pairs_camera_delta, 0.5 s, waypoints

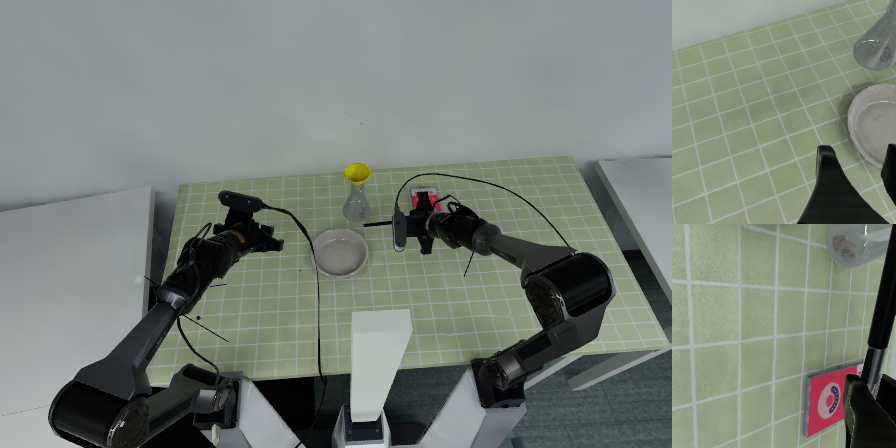R 189 -8 986, -20 -7 98, -8 -99 -9, 9. L -158 12 855, 23 -19 95, 95 24 -18, 29. Camera 930, -3 -56 -82

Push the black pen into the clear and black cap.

R: position x=+75 y=-7 z=+39 rotation rx=-20.2 ry=+18.0 rz=+38.8 grip=-6 | L: position x=-3 y=+5 z=+2 rotation rx=-0.8 ry=-0.5 rz=+0.0 grip=+1
